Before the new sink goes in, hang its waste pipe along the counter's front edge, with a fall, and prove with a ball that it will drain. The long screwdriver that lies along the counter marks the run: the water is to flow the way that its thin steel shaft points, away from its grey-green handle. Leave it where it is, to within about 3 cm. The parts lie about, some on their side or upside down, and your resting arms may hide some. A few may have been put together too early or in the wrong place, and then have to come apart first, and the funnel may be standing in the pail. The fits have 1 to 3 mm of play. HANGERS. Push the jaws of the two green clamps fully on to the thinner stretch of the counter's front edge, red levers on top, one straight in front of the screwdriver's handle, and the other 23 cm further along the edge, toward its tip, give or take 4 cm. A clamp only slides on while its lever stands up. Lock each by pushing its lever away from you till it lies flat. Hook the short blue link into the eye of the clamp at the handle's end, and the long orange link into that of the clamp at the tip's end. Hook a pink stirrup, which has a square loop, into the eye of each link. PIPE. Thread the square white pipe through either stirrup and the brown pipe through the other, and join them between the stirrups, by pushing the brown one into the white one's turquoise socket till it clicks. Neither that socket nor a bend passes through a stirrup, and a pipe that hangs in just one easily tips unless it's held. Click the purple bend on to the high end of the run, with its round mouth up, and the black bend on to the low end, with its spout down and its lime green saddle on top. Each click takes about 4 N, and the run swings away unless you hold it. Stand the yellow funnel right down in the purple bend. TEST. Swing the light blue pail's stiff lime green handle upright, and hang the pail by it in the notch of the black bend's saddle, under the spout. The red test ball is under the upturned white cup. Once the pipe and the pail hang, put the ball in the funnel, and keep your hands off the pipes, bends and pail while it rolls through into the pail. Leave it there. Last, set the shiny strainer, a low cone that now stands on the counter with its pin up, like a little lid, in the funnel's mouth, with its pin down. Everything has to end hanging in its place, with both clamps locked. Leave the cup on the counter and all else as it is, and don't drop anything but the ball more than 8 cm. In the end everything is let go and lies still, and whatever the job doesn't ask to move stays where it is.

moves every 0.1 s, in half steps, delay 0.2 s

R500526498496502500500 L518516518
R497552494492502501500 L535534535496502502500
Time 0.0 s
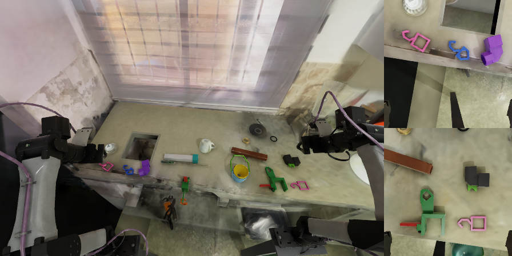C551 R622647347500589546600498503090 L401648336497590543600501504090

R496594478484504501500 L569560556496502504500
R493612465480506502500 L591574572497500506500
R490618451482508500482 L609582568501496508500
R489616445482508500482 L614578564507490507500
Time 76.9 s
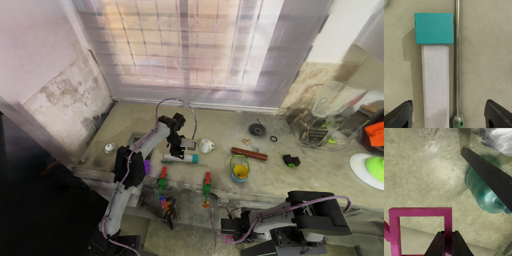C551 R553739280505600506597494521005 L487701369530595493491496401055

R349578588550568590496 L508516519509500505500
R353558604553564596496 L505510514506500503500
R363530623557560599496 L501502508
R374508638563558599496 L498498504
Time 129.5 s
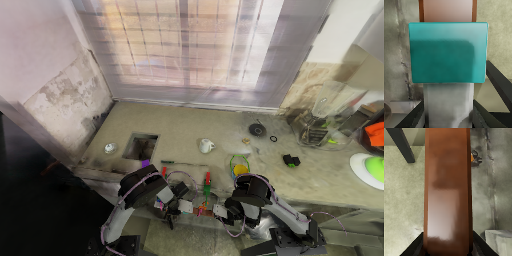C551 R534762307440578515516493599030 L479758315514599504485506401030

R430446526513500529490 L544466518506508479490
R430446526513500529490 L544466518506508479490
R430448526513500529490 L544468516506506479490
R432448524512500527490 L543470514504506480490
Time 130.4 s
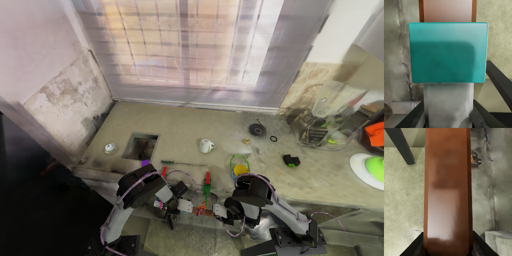C551 R534761308439578515516494598030 L478757315515599504485507401030

R438442542512486521490 L545474512504506482490
R437422532511494507490 L547474512504506482490
R433412514508502499490 L547474514506506479490
R432438504509512515490 L547474512506506479490
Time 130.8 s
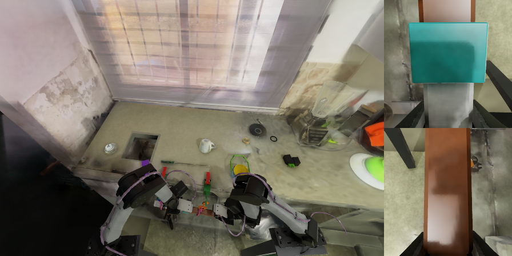C551 R533761309438578513514494599030 L478757316515599504485507401030

R429464496511516535490 L549474512506506479490
R431472516514506541490 L550476516506504481490
R437468534516496539490 L552476517506504479490
R441460537515494533490 L554476517506504479490
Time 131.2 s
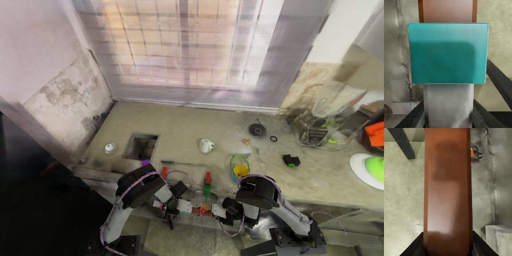C551 R533760306442580516518494598030 L477757315515599503483506402030

R439458534513494531490 L552476517506504479490
R436458528513496531490 L550478516506504481490
R436458528515498531490 L547478514504504482490
R436458528515498531490 L547478514504504482490
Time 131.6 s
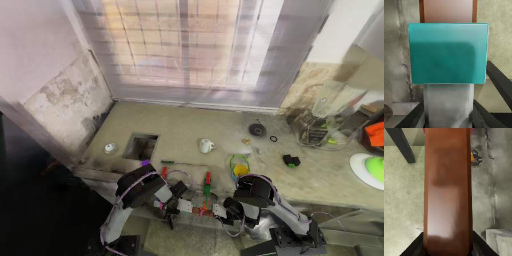C551 R533760307441579515517494598030 L478757315516599504484507402030

R436458528515498531490 L547478514504504482490
R436458528515498531490 L547478514504504482490
R436458528515498531490 L547478514504504482490
R454472522510498523490 L531484511505502488490
R471486517507500515490 L517488509503502494490
R481494512507500511490 L507492505502500498490
R493502507505500506490 L498494504502500502490
R491502507505500506520 L498494504
R491502507505500506520 L498494504
R493502507504500504514 L496496502
R502510502 L486498501501498506490
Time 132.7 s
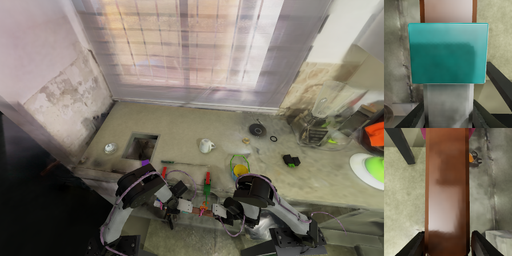C551 R532759308439578515517494598041 L479757315517598504484507402030

R506512501 L484500501501498508490
R508512501 L484500501501498508490
R508514501 L484502501501498508490
R508512499 L486502501501498506490
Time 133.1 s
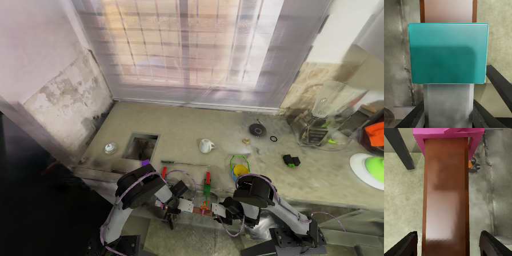C551 R531758308437576516517493598048 L480756316519598504484508402030

R522490496 L488502503
R534464495 L492500503
R543436490 L494500503
R536412495505500506500
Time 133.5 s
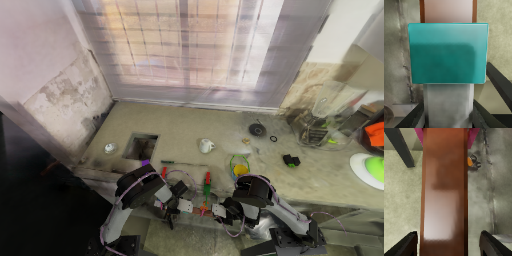C551 R534760307439578515516493598048 L479756315516599504484507402030

R504388498507496513500
R481378494508490517500
R477366488503488516505
R486362483501488512505
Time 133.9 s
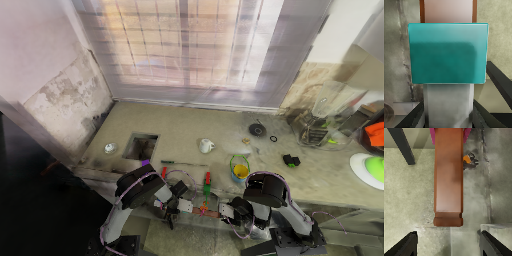C551 R539747306437576517516491598048 L478756315516599505484507402030

R525366486494494505510
R563378488490500497508
R613412508481518486512
R647446525472532478508
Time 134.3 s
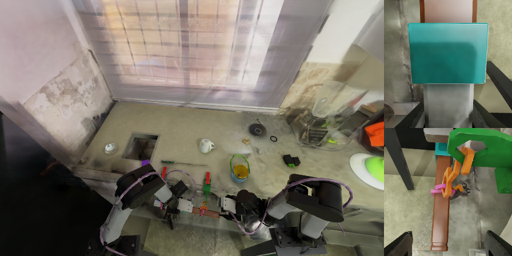C551 R534720307426564519514487598058 L478756315516599505484507402030

R672488533463546473511
R681514528457554472507
R679528524456560478510
R671526525457564486507
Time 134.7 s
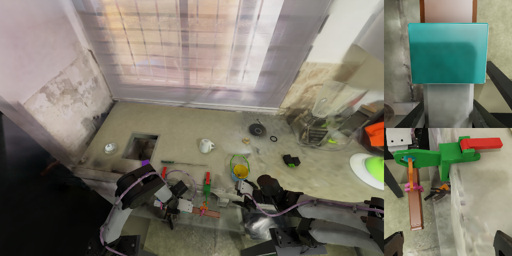C551 R557703321434566535541492591074 L478756315516599505484507402030

R660516532465568495510
R648504539476568500506
R637488552490564505507
R634476564503562506500
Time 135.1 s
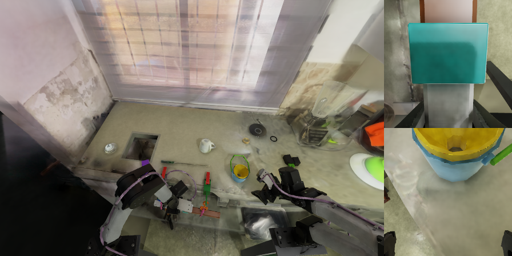C551 R583706328453576546572502569084 L478756315516599505484507402030

R635474568511558505500
R635472572518554502500
R640468578526548496500
R644462583531544491500
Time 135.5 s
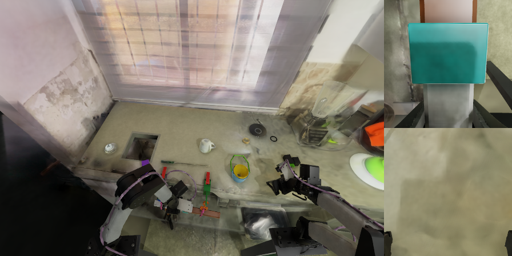C551 R608706337474577558593505535089 L478756315516599505484507402030

R636460584535536487500
R626458581537530483500
R593464574533518483500
R568470566529512483500
